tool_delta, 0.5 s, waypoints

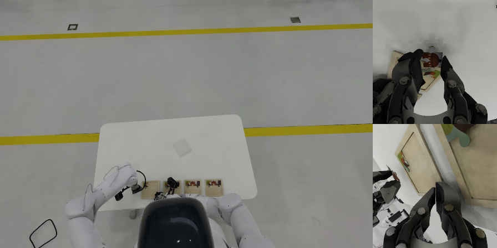R -196 1433 325, -57 73 38, 61 69 -39, 0. L -317 1413 368, 0 100 -2, -49 2 87, 24. Camera 1445, -1 87 50, 100 1 0

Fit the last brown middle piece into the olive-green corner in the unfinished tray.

R500500500 L418483512499500553496
